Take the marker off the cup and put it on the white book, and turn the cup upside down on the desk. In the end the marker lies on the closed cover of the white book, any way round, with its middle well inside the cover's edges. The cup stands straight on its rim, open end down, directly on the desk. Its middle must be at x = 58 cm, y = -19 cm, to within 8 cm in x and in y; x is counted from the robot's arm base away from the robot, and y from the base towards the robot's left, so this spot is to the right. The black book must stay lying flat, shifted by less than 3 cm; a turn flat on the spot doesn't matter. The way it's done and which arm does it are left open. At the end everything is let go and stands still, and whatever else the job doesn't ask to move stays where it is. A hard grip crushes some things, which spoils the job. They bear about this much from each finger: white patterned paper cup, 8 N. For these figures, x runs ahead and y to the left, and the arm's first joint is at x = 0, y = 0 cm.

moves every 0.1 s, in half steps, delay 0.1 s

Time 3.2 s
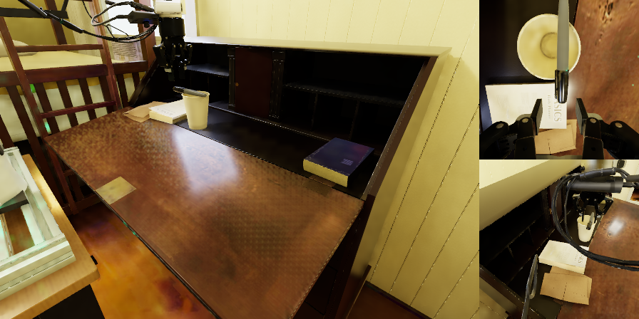C528 R453537453500600500444500417045e383418372

R496536491502498500500
R496544491
R496546491
R496538491
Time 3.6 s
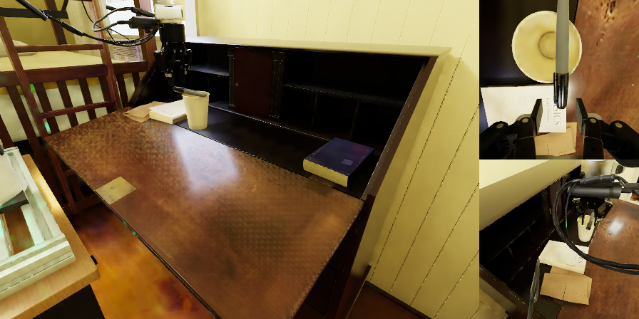C528 R453541453499600500445500417045e385419373

R498528492
R498518492
R499508494
R498504492
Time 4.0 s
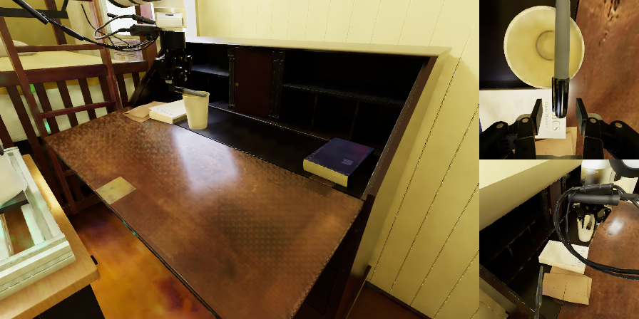C528 R452545452499600500445499417045e386419374

R498502492
R498502492
R498502492
R498502492
R498500492
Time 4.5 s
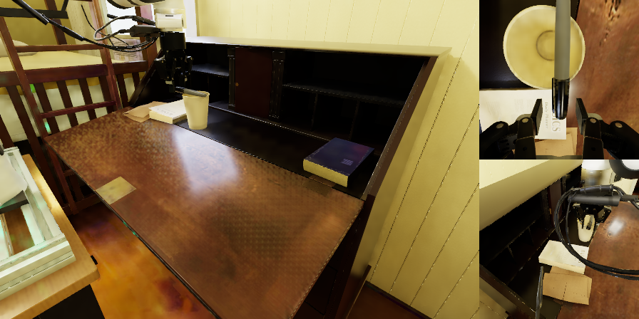C528 R452546452499600500445500417045e387419374

R499498494
R499496494
R499494496
R500494498
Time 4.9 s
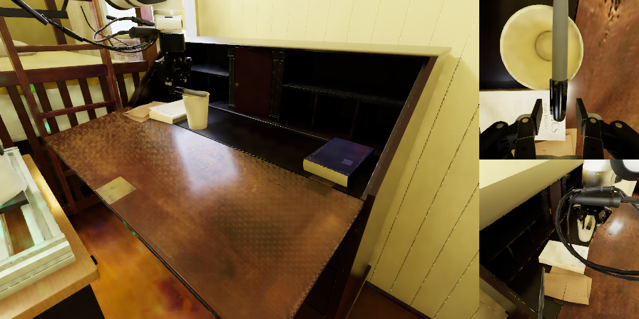C528 R452546452500600501445500417045e386419374

R500496498
hold
hold
hold
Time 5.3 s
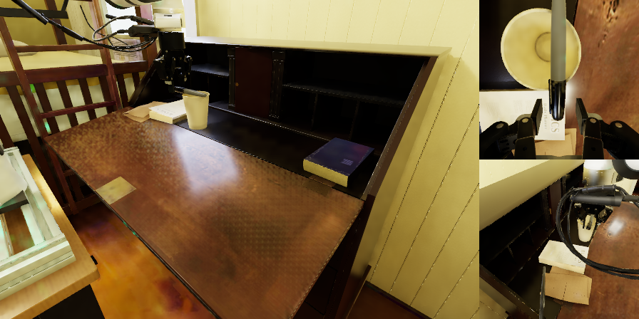C528 R452545451500600501445501417045e386419373

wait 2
R499500502498498500460
R499500502498498500460
R500500502498500500460
R500500502500500500470
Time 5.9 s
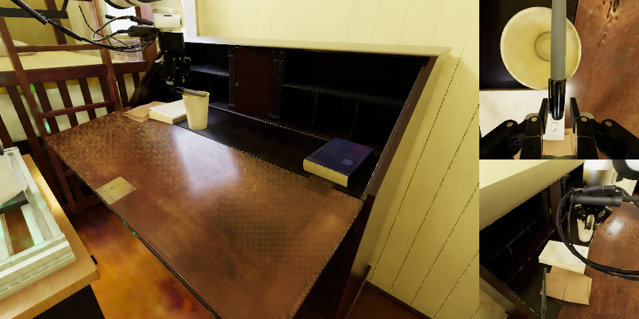C528 R452545451500600500445501416025e385419373

R502500500500500500480
R502500500500500500481
R502500500500500500481
hold
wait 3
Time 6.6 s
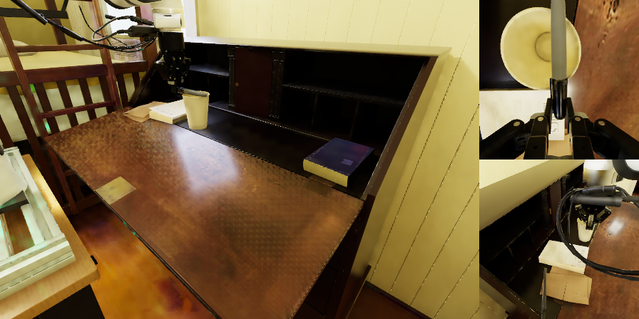C528 R452545451500600500445501416019e385419373

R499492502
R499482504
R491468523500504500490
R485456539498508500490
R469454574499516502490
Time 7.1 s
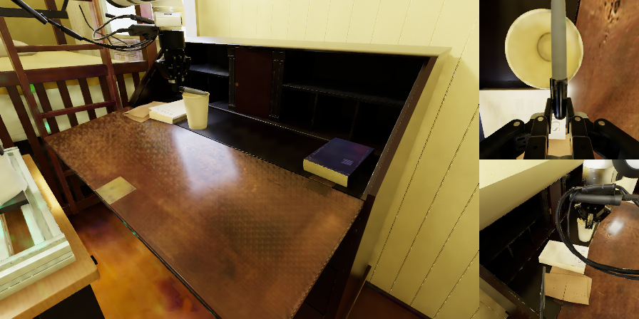C528 R452544453501600501445501416019e385419373

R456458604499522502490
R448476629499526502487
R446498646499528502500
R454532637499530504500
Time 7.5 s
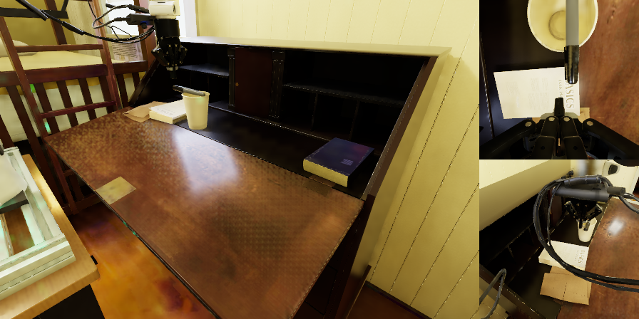C528 R446537466502600501438502421000e385420375

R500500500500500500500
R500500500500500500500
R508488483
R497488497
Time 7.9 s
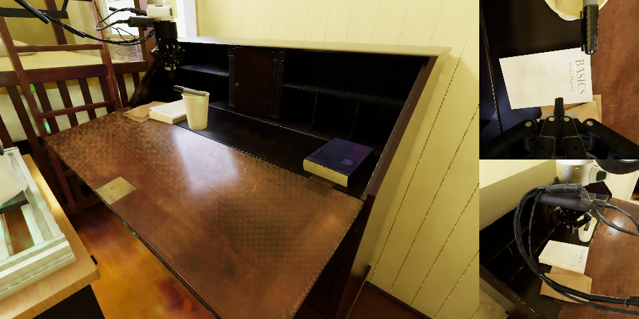C528 R444538474502600501435502424000e388421380

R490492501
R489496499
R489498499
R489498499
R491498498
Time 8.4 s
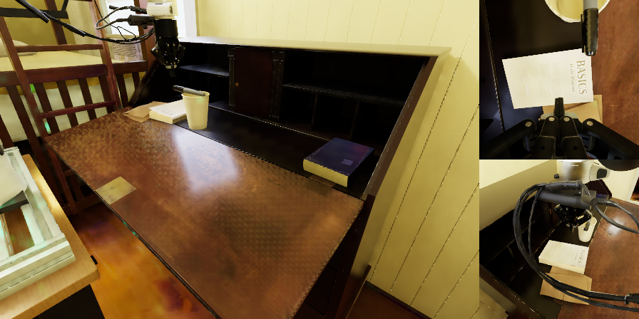C528 R444537474502600502435503424000e387421379

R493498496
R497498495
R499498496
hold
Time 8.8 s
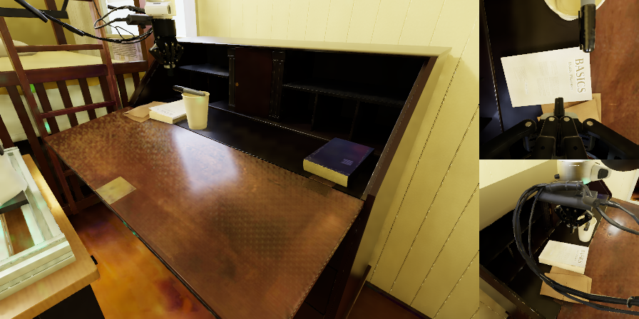C528 R443537474503600502435503424000e387421379

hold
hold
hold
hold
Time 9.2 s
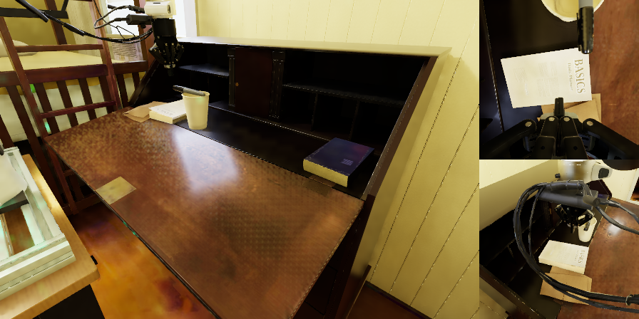C528 R443537474503600502435503424000e387421379

R502500493500500500514
R506500484500498502505
R516500465500498502512
R524498448499494502505
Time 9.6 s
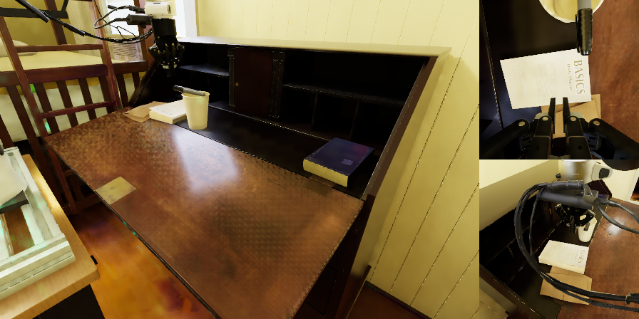C528 R443537473503600501434503425010e386421378

R530494432500492502521
R532492424501490504512
R530492422501490504521
R528492425501490504512
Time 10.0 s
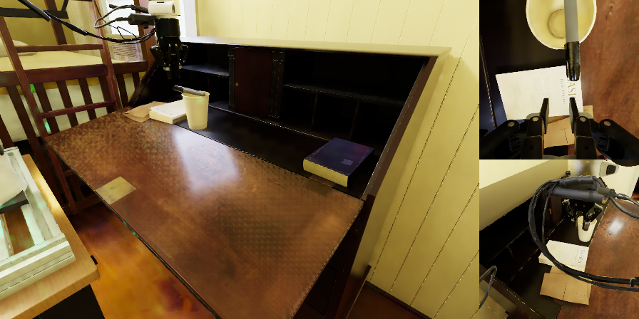C528 R449537462501600500436501423029e385419375

R520492441500492502515
R513494455500492502506
R506494476500494502500
R501496487502494501500
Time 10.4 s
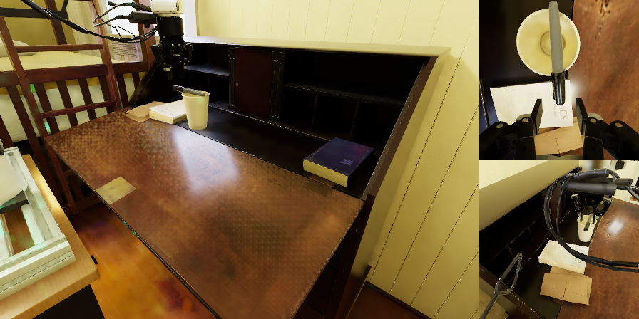C528 R452536455501600500437500422045e383418372

R499496496
R500496498
hold
hold
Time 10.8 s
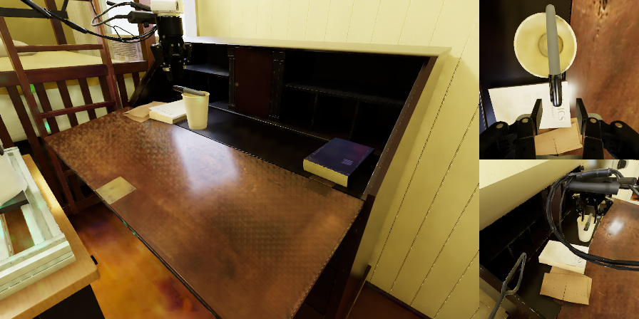C528 R452536454501600500438500422045e382418371

hold
hold
hold
R497500503
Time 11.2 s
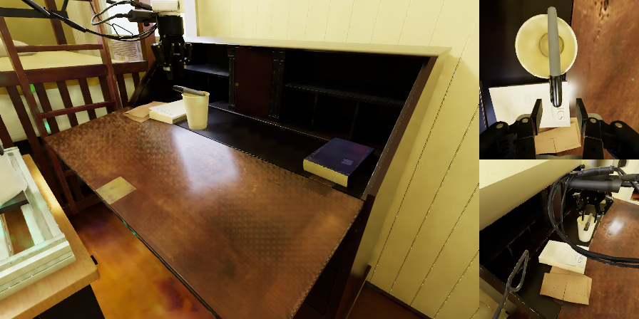C528 R452536453500600500439501421045e382418371

R497502503
hold
hold
hold
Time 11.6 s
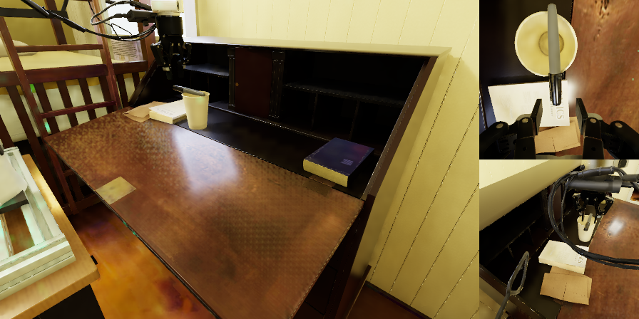C528 R452536453500600500439501420045e382418371

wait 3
R505506503500500500500
R507514502500498502500
R509528504500494502500
R512544505500492502500
R512554507500492502500
R510558508500494502500
R510548508
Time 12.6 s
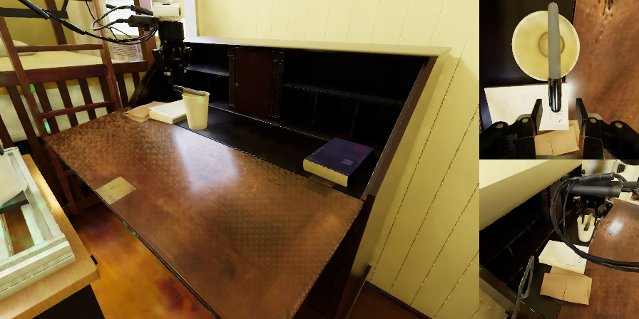C528 R452540453500600501441501419045e384418372

R510538508
R510524506
R510516506
R509510504
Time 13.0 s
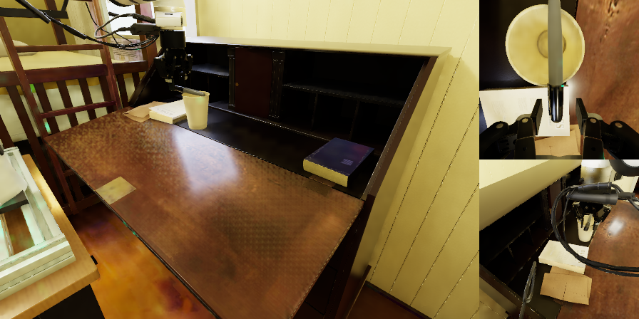C528 R452544453499600501442500419045e386419374

R509510504
R507510504
R507510504
R507508504
R507506504
R507504504
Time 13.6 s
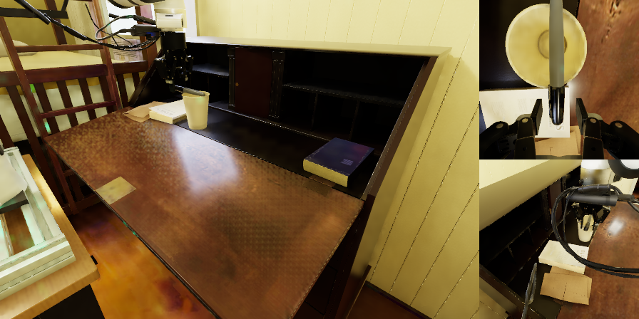C528 R453545454499600501442501418045e387420374

R505500505
R505498503
R502498501
hold
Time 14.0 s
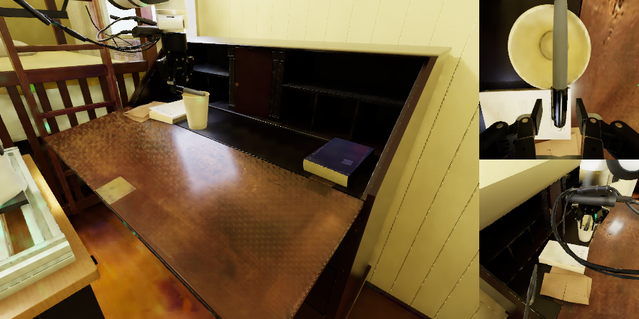C528 R453546454499600501443501418045e388420375

hold
hold
hold
R500500498498500500460
R500500498498500500460
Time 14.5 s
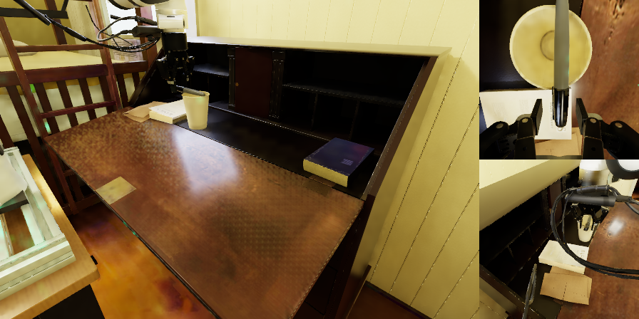C528 R454546454500600501443501418043e388420375

R500500498498500500460
R498498499499502502470
R498498499500502502480
R498498499500502502481
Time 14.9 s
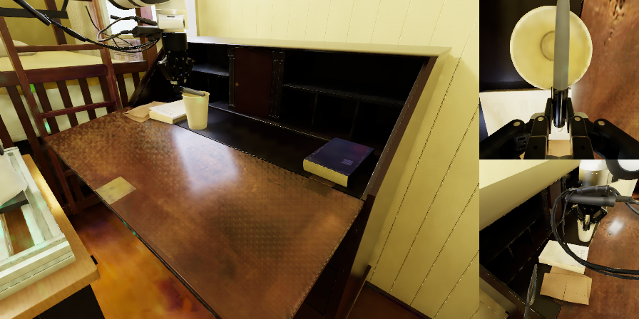C528 R454546454500600501443501418019e388420375

R498498499500502502481
hold
hold
hold
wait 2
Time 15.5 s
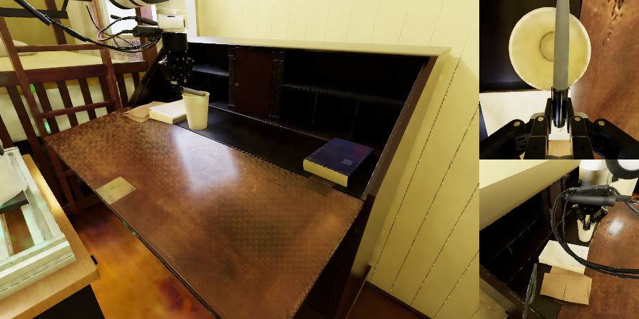C528 R454546454499600501443500418019e388420375

hold
hold
hold
R498490500
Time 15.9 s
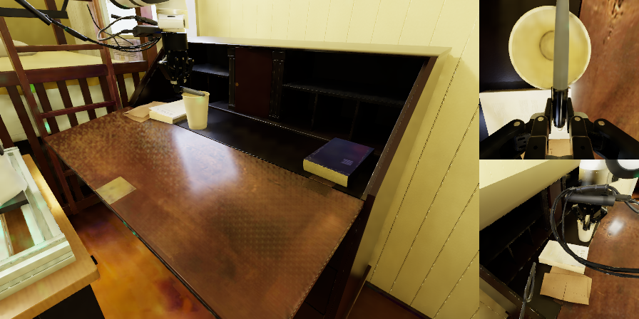C528 R454546454499600501442500418019e388420375

R498480500
R490468517
R481458532
R460456562500500498490
R442460587500502498490
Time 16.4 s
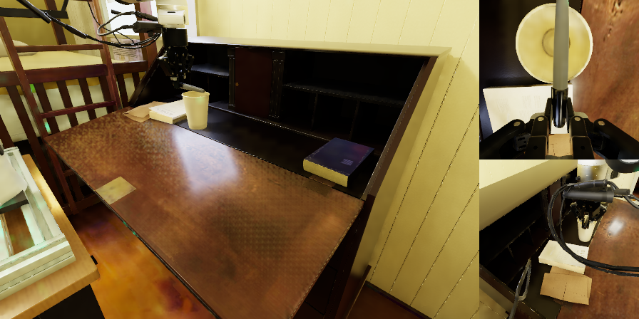C528 R453542457498600501442500418019e387420375

R431480608500506498490
R431500619500510498490
R449536614498516500490
R469566605498522500490
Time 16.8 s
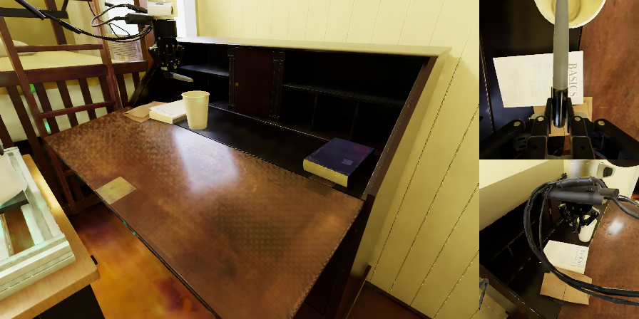C528 R442538472498600502439501421019e387421378

R492598589499530502490
R506618581500536502490
R516622570502536501490
R520616561502532500490
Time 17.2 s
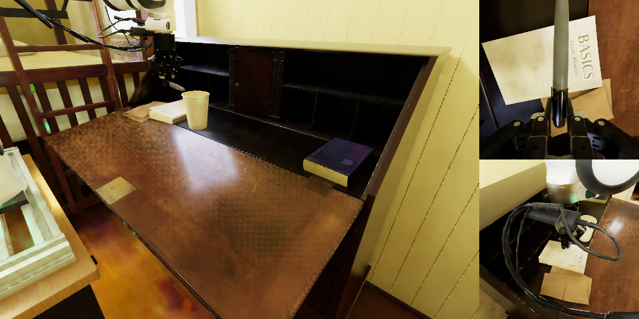C528 R437549483495600502428498431019e393426387

R518594547503524497490
R516572537503516495490
R513546528503508495490
R511528520502502493490
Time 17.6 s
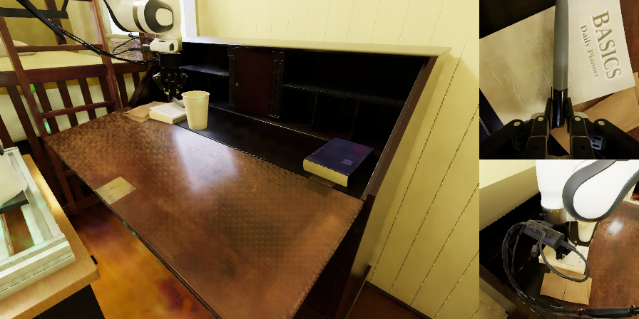C528 R438563488493600502419495441019e400433395

R510514516502500493490
R510508514502500493490
R509508512502500493490
R509508510502498493490
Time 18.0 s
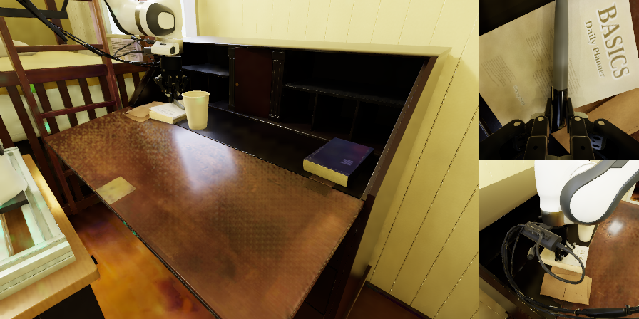C528 R438564489493600503419496442019e401434397

R508510508502498493490
R506510507500498494490
R503508505
R501504504
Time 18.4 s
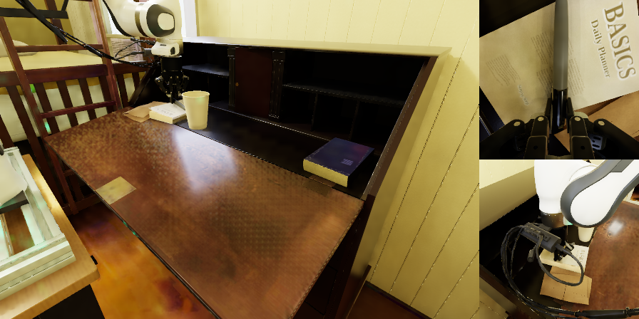C528 R439565490495600503419498442019e401435397

hold
hold
hold
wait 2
R500500498500500500526
